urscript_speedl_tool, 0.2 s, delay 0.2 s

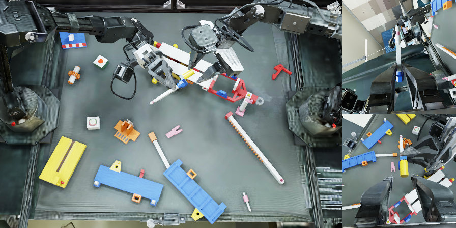R 65 721 383, -57 77 -30, -47 0 88, 34. L 8 757 363, 50 -1 -87, 28 95 16, 8. Camera 993, 0 93 35, 100 0 0

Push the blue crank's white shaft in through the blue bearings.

speedl(in_tool([0.003, -0.003, 0.020, 0.00, 0.00, 0.00]), a=5) # right
rq_move(107) # right
speedl(in_tool([0.000, 0.000, 0.000, 0.00, 0.00, 0.00]), a=5) # left
rq_move(255) # left
